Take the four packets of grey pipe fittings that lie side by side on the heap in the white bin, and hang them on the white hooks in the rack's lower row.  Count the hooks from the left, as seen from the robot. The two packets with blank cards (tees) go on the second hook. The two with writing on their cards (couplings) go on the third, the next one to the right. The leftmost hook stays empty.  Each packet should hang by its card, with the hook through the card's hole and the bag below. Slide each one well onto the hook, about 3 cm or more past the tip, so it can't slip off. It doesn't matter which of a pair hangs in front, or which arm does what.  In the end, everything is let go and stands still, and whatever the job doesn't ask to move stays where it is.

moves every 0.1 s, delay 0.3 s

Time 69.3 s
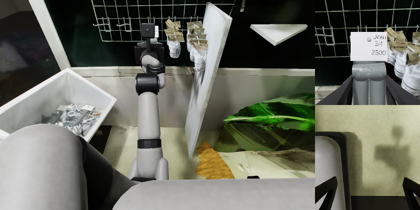C545 R592687286508599514600491502089e580600211 L493568404505500600600501495041e491602278

L500502502
L500502502
L500502502
hold
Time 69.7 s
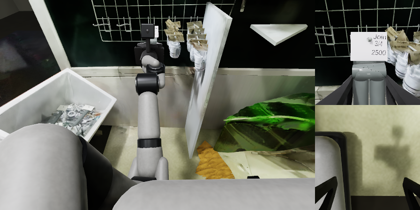C545 R592687286508599514600491502089e580600211 L493569405505500600600501495041e491602278

hold
hold
hold
L500502501
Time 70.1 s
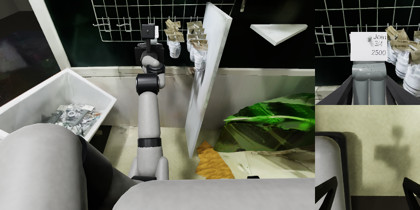C545 R592687286508599514600491502089e580600211 L493570406505500600600501495041e491602278

L501505502
L500507503
L500508504
L499507505
L501506506
L500506507502500500490
